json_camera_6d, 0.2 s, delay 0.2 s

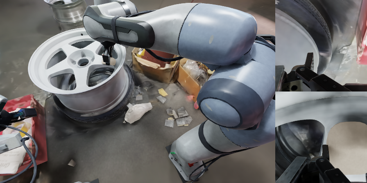R -154 -170 684, -16 52 84, -8 84 -54, 53. L -460 108 513, -17 14 98, -92 33 -21, 88. Camera 869, 0 -54 -84
{"right": {"position": [-0.154, -0.170, 0.684], "rotation": [0.984, 0.152, 0.095, -0.077, 0.838, -0.541], "gripper": 0.053}, "left": {"position": [-0.460, 0.108, 0.513], "rotation": [0.352, 0.933, -0.072, -0.920, 0.331, -0.209], "gripper": 0.088}}

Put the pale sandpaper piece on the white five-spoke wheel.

{"right": {"position": [-0.202, -0.180, 0.683], "rotation": [0.982, 0.168, 0.091, -0.095, 0.842, -0.530], "gripper": 0.014}, "left": {"position": [-0.460, 0.108, 0.513], "rotation": [0.351, 0.934, -0.071, -0.920, 0.330, -0.209], "gripper": 0.088}}
